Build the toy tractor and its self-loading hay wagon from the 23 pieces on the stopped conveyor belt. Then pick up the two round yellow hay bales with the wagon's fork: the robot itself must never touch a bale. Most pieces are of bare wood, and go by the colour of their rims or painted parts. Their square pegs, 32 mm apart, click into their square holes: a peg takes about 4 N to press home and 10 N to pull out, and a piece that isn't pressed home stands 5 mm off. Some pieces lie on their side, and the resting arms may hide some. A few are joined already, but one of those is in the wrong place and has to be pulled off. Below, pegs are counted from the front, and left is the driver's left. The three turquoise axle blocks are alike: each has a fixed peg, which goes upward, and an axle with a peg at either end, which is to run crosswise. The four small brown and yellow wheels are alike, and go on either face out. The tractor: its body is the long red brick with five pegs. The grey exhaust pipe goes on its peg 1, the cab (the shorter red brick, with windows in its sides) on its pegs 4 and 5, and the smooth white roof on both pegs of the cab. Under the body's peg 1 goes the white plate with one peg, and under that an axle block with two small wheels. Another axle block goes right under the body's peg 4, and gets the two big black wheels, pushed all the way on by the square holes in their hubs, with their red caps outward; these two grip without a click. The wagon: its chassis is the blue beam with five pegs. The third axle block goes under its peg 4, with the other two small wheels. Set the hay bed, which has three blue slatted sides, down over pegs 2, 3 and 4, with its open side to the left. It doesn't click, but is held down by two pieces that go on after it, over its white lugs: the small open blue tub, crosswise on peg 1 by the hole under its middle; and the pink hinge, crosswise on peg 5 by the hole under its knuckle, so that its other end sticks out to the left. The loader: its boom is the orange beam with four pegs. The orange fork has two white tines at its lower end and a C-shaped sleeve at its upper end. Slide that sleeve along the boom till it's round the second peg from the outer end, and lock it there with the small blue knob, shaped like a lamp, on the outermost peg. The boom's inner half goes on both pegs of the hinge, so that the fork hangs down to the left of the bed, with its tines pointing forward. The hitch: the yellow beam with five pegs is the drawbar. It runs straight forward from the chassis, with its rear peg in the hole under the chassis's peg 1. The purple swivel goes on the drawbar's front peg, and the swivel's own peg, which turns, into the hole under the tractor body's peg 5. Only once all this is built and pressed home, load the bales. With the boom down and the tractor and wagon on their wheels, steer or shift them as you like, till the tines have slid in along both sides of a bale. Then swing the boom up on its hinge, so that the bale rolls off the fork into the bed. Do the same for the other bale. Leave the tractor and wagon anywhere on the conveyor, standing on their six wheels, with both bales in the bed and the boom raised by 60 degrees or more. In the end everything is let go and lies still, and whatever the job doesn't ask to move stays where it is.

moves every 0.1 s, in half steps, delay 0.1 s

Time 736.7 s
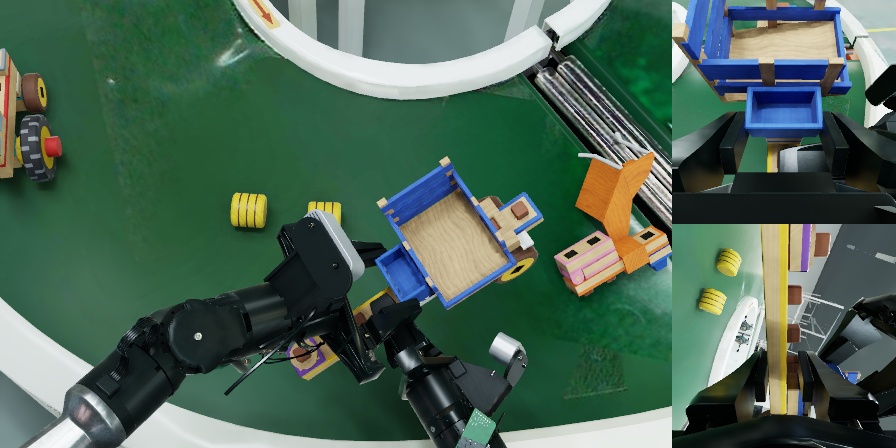C563 R515707333452503588471405488027 L520695333580545541453504588052

R491454494512496508490 L503546487491504508490
R491460494512496508490 L505548487490504510490
R493466493509498506490 L505552487488504511490
R493470493509498506490 L505556487488504511490
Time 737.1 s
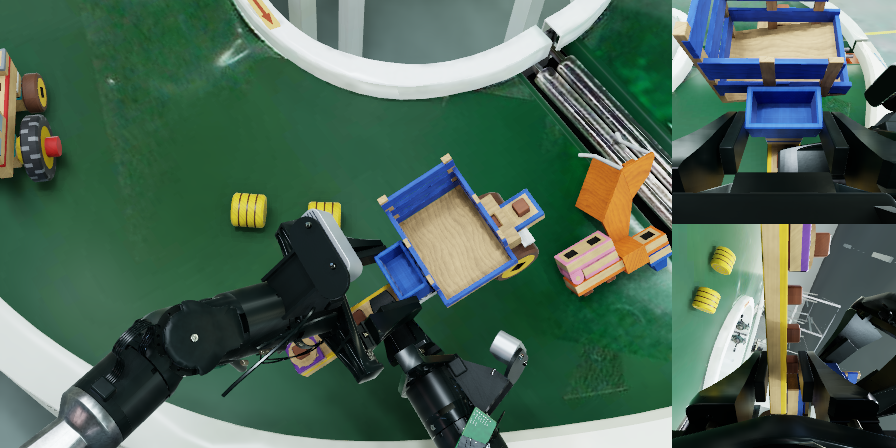C563 R514705333452502588472405487027 L520693333580544541453503588052

R493472493509498506490 L505558487488504511490
R493474493509498506490 L505560487486504511490
R495476495507498505490 L505560487486504511490
R500492498503500504490 L506550491488502509490
R502506500498500502490 L505542493489502506490
R504512501496502501490 L505538495491502506490
R507518503494502501490 L505534495491500504490
R509524504492502500490 L504530497493500504490
R509530504491504498490 L504526499492500502490
R511536506489504498490 L504524499492498502490
R513542505487504497490 L502520500494498501490
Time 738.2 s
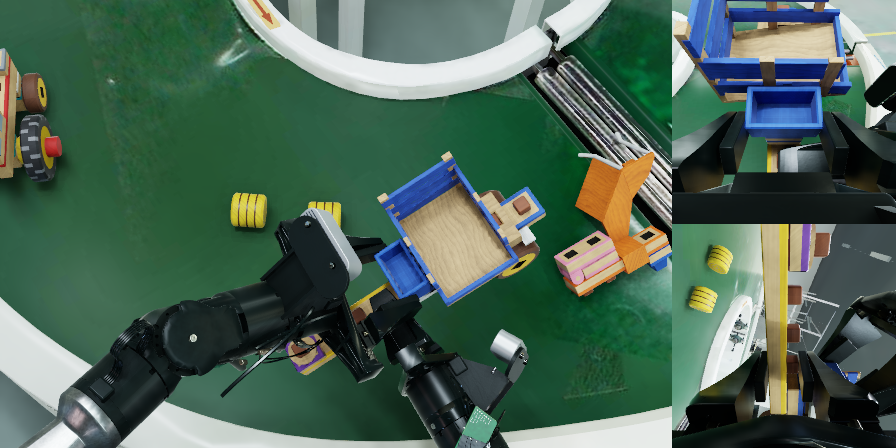C563 R514704334452501588472405486027 L520692333580543542453502588052

R513544505487504497490 L502520502492498502490
R513548505485504497490 L502518502494498501490
R516552507483504497490 L502516502494498501490
R515552505483504497490 L502516502494498501490
R515550505483504497490 L502516502494498501490
R515552505483504497490 L502518502494498501490
R516552507483506497490 L502518502494498501490
R515552505485506497490 L502518502494498501490
R515552505485504495490 L502518502494498501490
R515548505485504497490 L502518502494498501490
R515546505485504497490 L502516502
R511542504487504497490 L502514502
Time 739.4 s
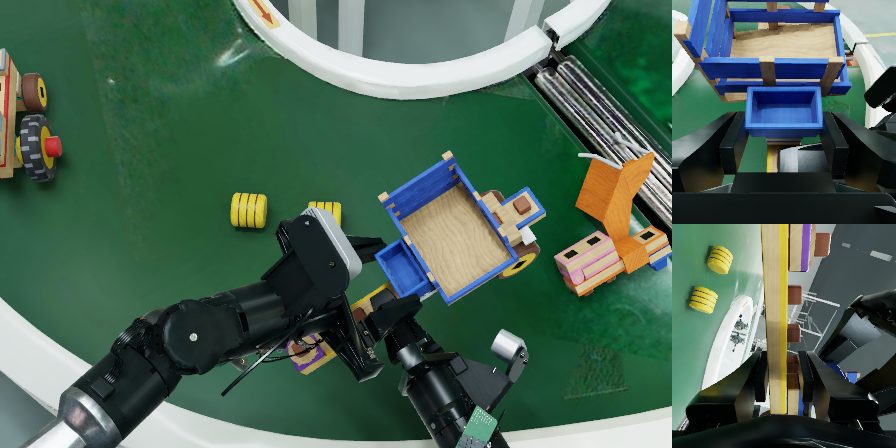C563 R514705334452502588473405487027 L520692333580543542452504588052

R509536502491504496490 L500508500
R509526502493502495490
R509520502495502495490 L500494500
R509516504495502497490 L500492500
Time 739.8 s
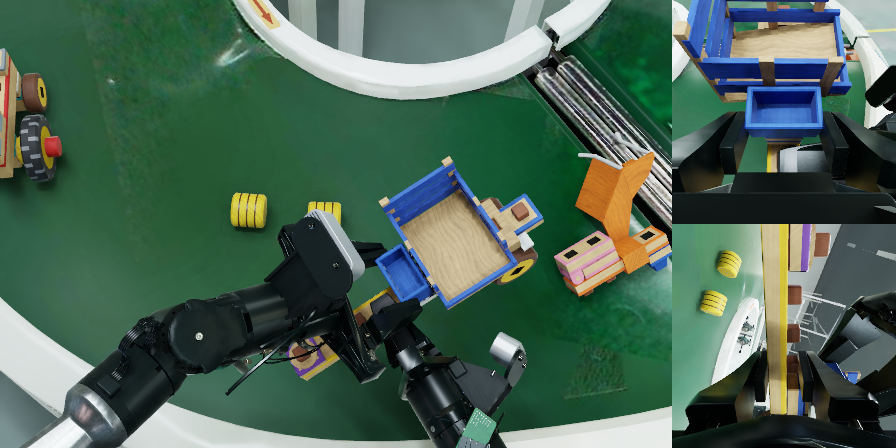C563 R514708333453504588473404490027 L520695333579545541452505588052

R507514505 L500492500
R507514503 L500492500
R507512503 L498492500
R507512503 L498492500
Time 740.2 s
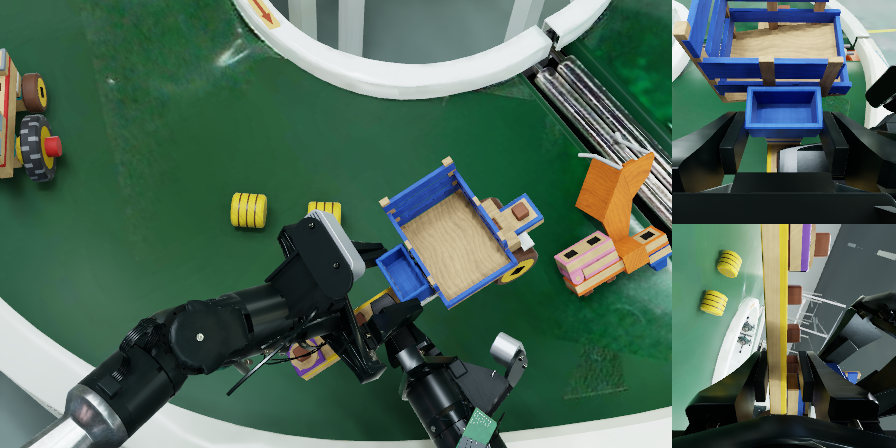C563 R515708333453504588473404490027 L520695333579545541452505588052

R505512503 L498492500
R505510503 L500492500
R504510501 L500492500
R504510501 L500494500
R504510501 L500494500
R504508501 L500494500
R504508501 L500494500
R504508501 L500494500
R502508502 L500494500
R502508502 L500494500
R502506502 L500494500502500500514
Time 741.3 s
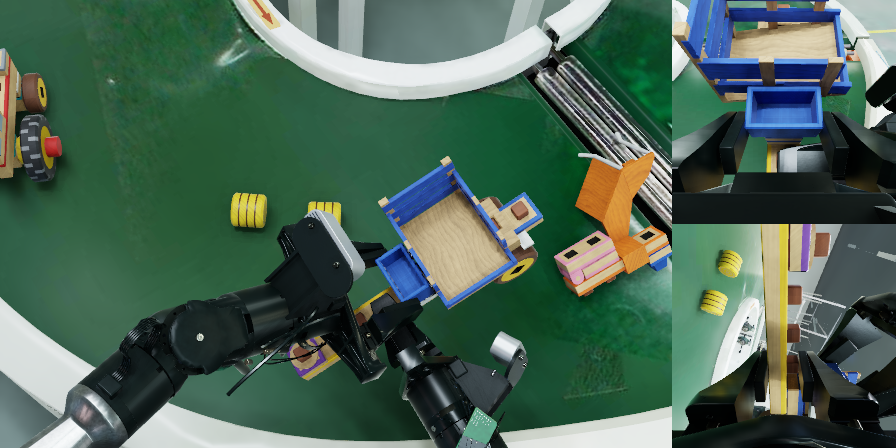C563 R515708333452504588472404490027 L520695333579545541452505587052

R502506502 L500494500502500500509
R502506502 L500494500502500500507
R491494496
R482482491508496500490
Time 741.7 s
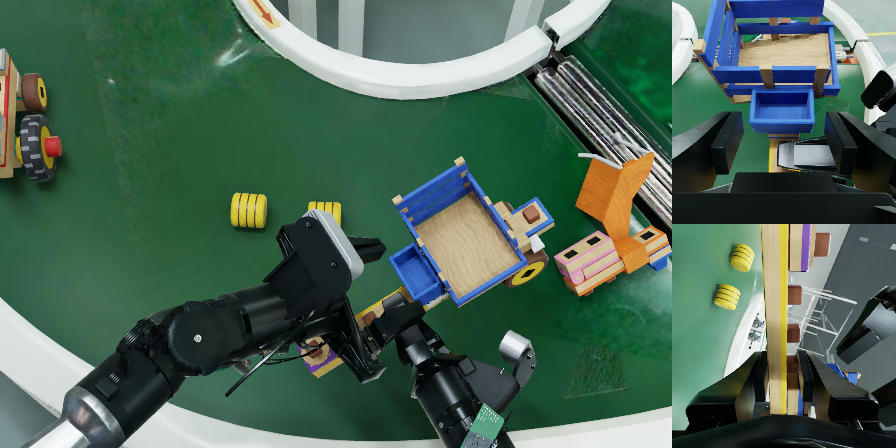C563 R518711334455509589472404495027 L520694333580544541452505587061

R482482491508496500490 L500504502
R487482495508496498490 L500504502
R494484499506498499490
R496486501
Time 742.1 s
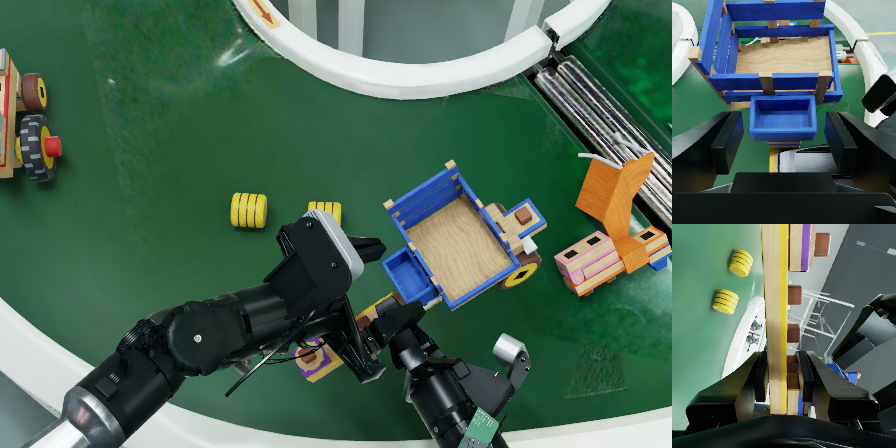C563 R516711333454508588471404494027 L520694333580544541452505587061

R496488501
R498490500 L480494492
R498492498 L462482483
R505492503499502504490 L453460469505500495500
